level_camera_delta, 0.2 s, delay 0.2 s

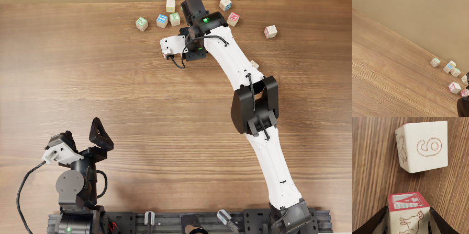R 25 866 517, -26 93 26, -22 -32 92, 33. L -244 724 204, -17 15 97, 86 -45 22, 91. Camera 893, -1 95 31, 100 1 0

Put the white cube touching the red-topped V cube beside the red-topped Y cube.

R508442453500500500467 L500500500500500500500
